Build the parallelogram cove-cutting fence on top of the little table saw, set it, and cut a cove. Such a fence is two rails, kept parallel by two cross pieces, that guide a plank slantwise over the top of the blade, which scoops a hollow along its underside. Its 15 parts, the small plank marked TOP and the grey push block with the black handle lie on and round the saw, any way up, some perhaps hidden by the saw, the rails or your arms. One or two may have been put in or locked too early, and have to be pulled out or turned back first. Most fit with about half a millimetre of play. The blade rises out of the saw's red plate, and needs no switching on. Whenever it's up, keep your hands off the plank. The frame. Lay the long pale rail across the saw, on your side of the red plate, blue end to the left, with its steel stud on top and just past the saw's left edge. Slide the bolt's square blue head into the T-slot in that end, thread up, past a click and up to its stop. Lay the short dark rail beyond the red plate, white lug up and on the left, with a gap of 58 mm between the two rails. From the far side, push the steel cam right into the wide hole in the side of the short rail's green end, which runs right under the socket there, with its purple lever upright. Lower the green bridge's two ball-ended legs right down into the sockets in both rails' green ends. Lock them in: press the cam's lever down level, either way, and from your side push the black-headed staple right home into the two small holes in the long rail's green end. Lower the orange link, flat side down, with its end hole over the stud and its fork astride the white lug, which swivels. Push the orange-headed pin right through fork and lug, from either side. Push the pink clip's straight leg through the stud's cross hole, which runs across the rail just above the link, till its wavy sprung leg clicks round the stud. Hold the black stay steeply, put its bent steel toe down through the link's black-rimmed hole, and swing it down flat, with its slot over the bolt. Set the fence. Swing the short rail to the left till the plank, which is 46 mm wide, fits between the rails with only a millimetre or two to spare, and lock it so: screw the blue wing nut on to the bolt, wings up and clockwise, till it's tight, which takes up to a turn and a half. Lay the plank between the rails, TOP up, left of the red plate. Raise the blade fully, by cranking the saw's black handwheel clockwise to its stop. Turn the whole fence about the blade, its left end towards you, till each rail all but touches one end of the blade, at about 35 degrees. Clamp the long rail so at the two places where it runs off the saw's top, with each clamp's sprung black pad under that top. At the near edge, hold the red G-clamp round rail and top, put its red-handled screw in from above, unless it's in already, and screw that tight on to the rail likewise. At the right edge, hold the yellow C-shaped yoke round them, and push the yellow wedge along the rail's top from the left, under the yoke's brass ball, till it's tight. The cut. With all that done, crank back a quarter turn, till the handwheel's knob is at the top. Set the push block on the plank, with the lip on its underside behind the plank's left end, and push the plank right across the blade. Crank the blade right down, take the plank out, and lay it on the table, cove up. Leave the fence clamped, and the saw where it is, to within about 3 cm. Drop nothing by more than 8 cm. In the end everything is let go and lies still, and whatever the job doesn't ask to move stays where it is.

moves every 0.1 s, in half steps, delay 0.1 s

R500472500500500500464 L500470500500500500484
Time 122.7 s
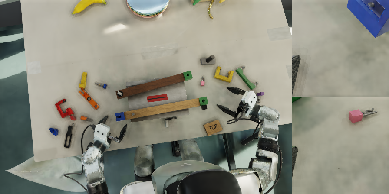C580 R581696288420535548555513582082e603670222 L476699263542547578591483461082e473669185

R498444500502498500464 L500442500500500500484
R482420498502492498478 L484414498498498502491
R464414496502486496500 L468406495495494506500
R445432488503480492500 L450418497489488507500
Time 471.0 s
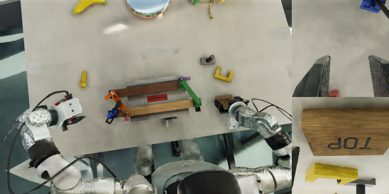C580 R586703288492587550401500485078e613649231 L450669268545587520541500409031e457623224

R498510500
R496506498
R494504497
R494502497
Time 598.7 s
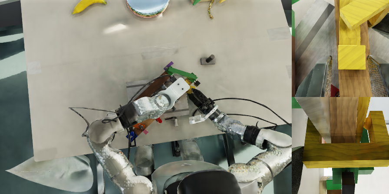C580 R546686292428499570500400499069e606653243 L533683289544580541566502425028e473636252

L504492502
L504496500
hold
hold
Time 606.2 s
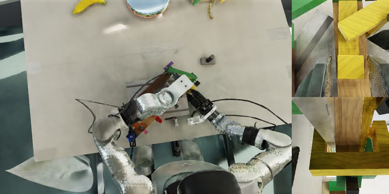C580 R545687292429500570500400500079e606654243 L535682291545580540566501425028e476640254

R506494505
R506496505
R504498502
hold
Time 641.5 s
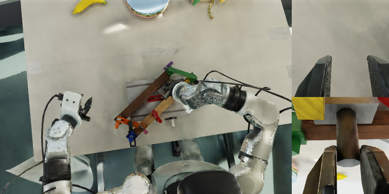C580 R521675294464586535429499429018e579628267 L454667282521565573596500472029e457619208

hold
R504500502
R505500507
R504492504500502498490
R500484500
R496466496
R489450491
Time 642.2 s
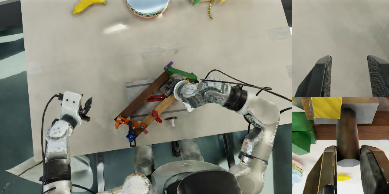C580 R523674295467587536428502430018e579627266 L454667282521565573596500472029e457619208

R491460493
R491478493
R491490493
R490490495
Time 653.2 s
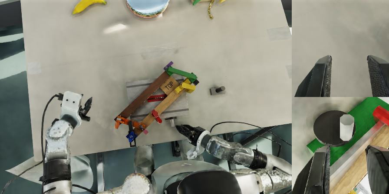C580 R535689259434562542429431490028e609661223 L454667282521565573596500472029e457619208

R493496487
R495498489
R497500494
R498498496
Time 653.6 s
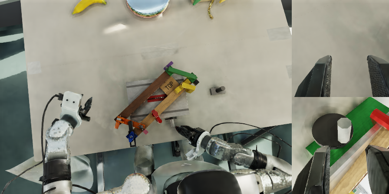C580 R535689258433562541429430490028e609662223 L454667282521565573596500472029e457619208

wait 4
R492506503
R483516508
R481526512
R488534515
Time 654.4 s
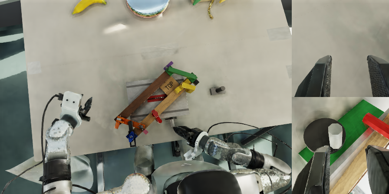C580 R532689258431560540432428490028e608664223 L454667282521565573596500472029e457619208

R493530511500500496500
R495526510
R495522510
R495518512
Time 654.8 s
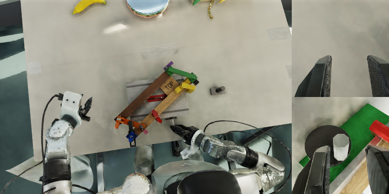C580 R530693259431560539431428490028e605667224 L454667282521565573596500472029e457619208

R495518512
R493518511
R495518510
R499516508
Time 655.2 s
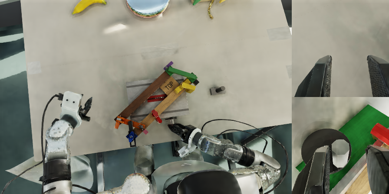C580 R528694260430560539432428489028e603669225 L454667282521565573596500472029e457619208

R503512506e494508495
R503508506
R505508507
R505508509
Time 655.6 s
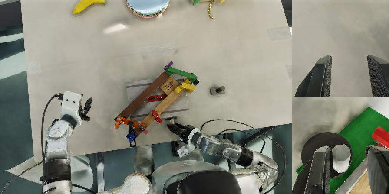C580 R528695260431560539431428489028e602670225 L454667282521565573596500472029e457619208

R504506504
R502504502
hold
hold
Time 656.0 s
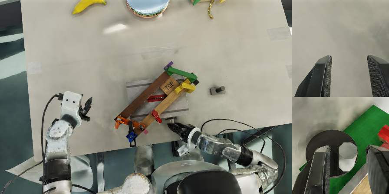C580 R528696261432561540430429490028e602670225 L454667282521565573596500472029e457619208

R500500500500500500482
R500498500500500500482
R500500500500500500490
hold
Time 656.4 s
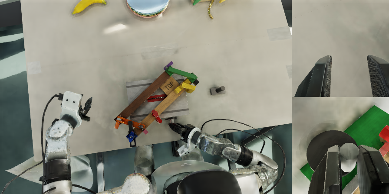C580 R528696261432561540430429490013e602671225 L454667282521565573596500472029e457619208

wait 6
R492500499
R484502498
R480508498
R480512498
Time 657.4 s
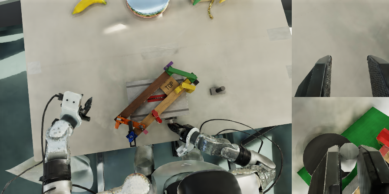C580 R527696260432561540430429490013e601672225 L454667282521565573596500472029e457619208

R484514500
R488516501
R492514499
R496514502
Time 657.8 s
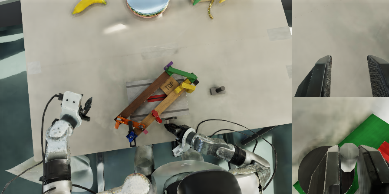C580 R524698260432561539430429490013e598674225 L454667282521565573596500472029e457619208

R498514502
R498516502
R500510502
R500504502
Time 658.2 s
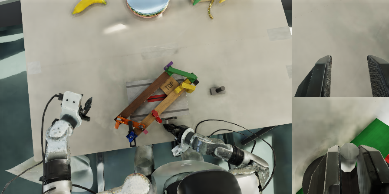C580 R523701260432561539430429489013e598675224 L454667282521565573596500472029e457619208

R500504502
R500504502
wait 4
R500502500500502500514
R500500500500500500514
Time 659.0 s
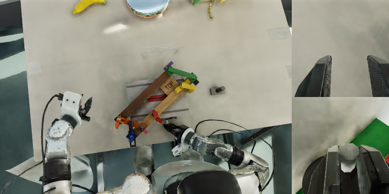C580 R523701260432561540430429489015e598675224 L454667282521565573596500472029e457619208

R498498498500500500508
R498498498
R498498496
R498498498
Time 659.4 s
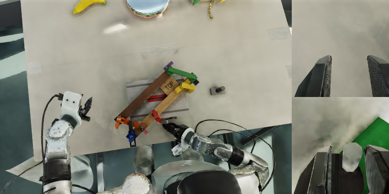C580 R524701260432561540430429490026e598675224 L454667282521565573596500472029e457619208

R498498498
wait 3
R515478492500498500510
R528456483500498500510
R529426491500494496505
R517406506503490492500
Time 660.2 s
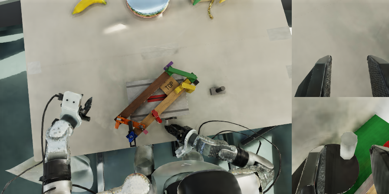C580 R527697259433562540429431488035e600672226 L454667282521565573596500472029e457619208

R506394523504484484500
R501396528502482478500
R503398530501482474500
R507404531497482472500e471420605
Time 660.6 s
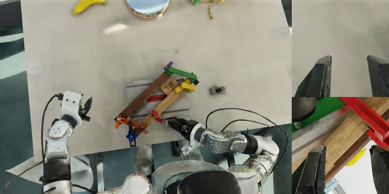C580 R527677264435566537425439476035e600663242 L454667282521565573596500472029e457619208

R506402537497484474500
R506400541497484474500
R505412547499484472500
R505424551499482472500e472396535
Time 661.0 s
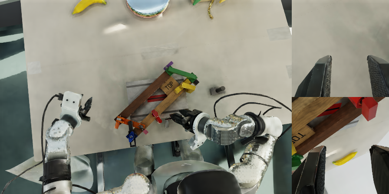C580 R527659270443576532419455463035e594648258 L454667282521565573596500472029e457619208

R504468555499480470500e476420522
R504504557501478470500
R500542554501478472500
R500554554505480474500
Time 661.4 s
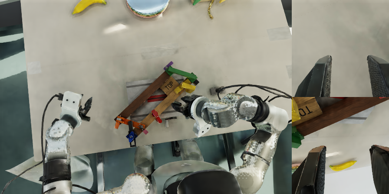C580 R527655278455585526418472450035e589635263 L454667282521565573596500472029e457619208

R503544549508486481500e479488508
R503546549508486481500e479486508
R503548547508488481500
R501548544508488483500
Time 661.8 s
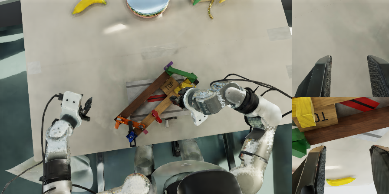C580 R527665284464590523422485440035e584635266 L454667282521565573596500472029e457619208

R502522534507494491500
R503516530507496491500
R501514528505496492500
R499514528505494492500
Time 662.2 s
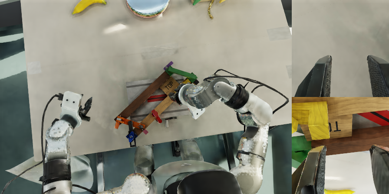C580 R527673289471593523425493434035e580637267 L454667282521565573596500472029e457619208

R501510526505496494500
R500506522
R500504520504500498500
R498500520504498498500
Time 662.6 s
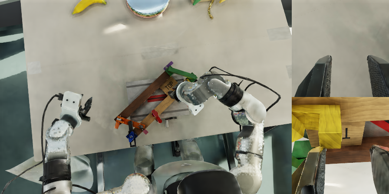C580 R527677291475594523427498432035e577639268 L454667282521565573596500472029e457619208

R498500518e490488503
R498502518502498498500e492488503
R500498516
R501496512
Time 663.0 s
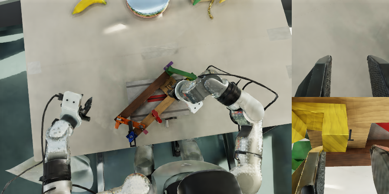C580 R527679293476594524429500430035e575638268 L454667282521565573596500472029e457619208

R501490508
R499490508
R497486510
R497486510
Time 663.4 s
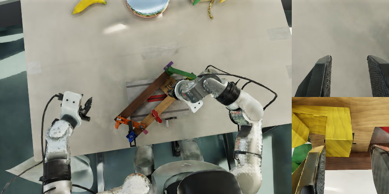C580 R527680293477595523429500429035e575638268 L454667282521565573596500472029e457619208

R497488508
R496490504
R498494502
R498496502
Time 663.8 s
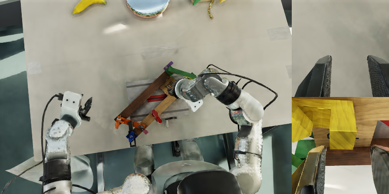C580 R527679294476594524428500430035e575638268 L454667282521565573596500472029e457619208

hold
hold
hold
hold
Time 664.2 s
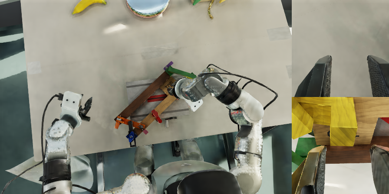C580 R527678294476594525428500430035e574638268 L454667282521565573596500472029e457619208

R493512507
R486524515
R488530517
R494532517
R499524512
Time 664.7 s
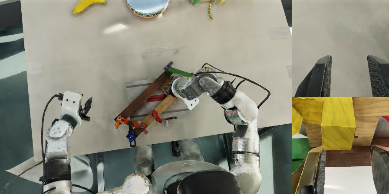C580 R524682296476594524429500430035e572639268 L454667282521565573596500472029e457619208

R501518506
R504514502
R500514500e504494500
R496512498e504492500
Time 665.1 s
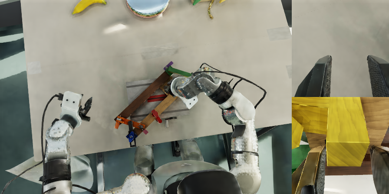C580 R524685297476594524428500430035e571641268 L454667282521565573596500472029e457619208

R495510493
R493508489
R491502487
R489502487
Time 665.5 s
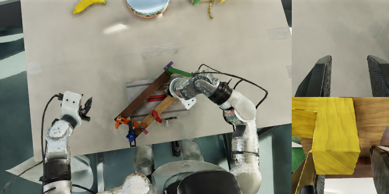C580 R523686296476594525428500430035e571640268 L454667282521565573596500472029e457619208

R488504485
R491502487
R493498489
R497494492
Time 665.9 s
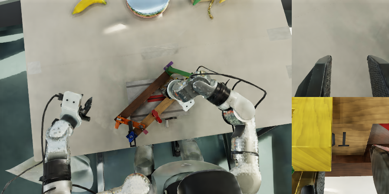C580 R522685295476594525428500430035e570640268 L454667282521565573596500472029e457619208

R499490494
R498492496
hold
hold
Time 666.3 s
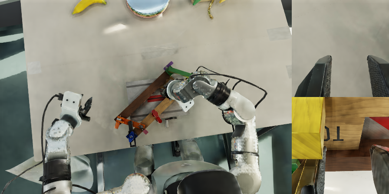C580 R521684294475594525429500430035e570639268 L454667282521565573596500472029e457619208

R504502498
R504502498
hold
hold
hold
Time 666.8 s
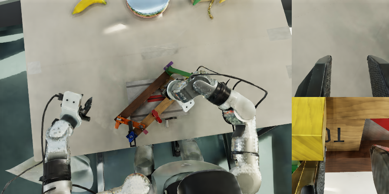C580 R521684294476594524428499430035e570639268 L454667282521565573596500472029e457619208

hold
R500504500
R500508500
R502512500
R502512502
R500510502
R502508502
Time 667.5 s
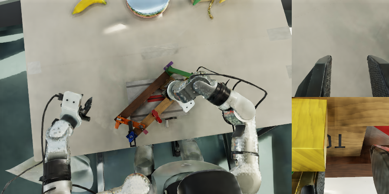C580 R522685294476594524429500430035e570640268 L454667282521565573596500472029e457619208

R500510502
R500508502
R500508502
R500508502
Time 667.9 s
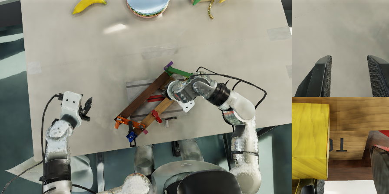C580 R522686294476594524429500430035e571641268 L454667282521565573596500472029e457619208

R500508500
R500500500
hold
hold
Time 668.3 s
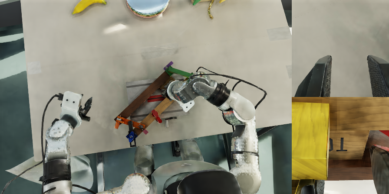C580 R522686294476594525429500430035e571641268 L454667282521565573596500472029e457619208

hold
R498504498
R498506500
R496506496
R493506493
R491506491
R489504489
R487506487
R488506485
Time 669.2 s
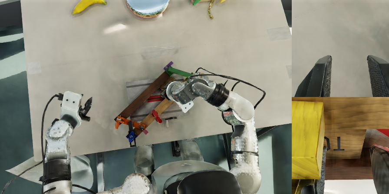C580 R521686294477594526428501431035e570641268 L454667282521565573596500472029e457619208

R488506485
R488506485
R491504489
R495504491
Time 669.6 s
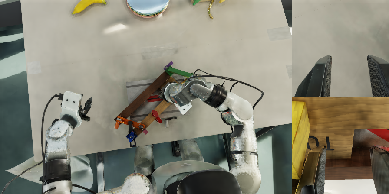C580 R519686292477594526428501431035e569641268 L454667282521565573596500472029e457619208

R497506494
R497506494
R497506494
R497504494
R497504494
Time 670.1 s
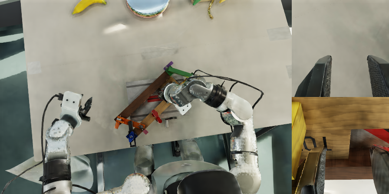C580 R519686292477594526428501431035e569641268 L454667282521565573596500472029e457619208

R498504496
R498504496
R500494498498498500535
R504486502498500498535
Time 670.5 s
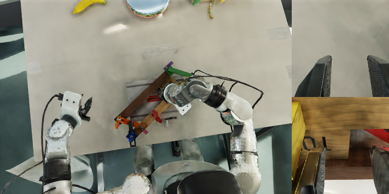C580 R519686291476594525428500430042e569641268 L454667282521565573596500472029e457619208

R516488516500502486522
R523490525500504482500
R520494522502504484500
R522496518501504490500
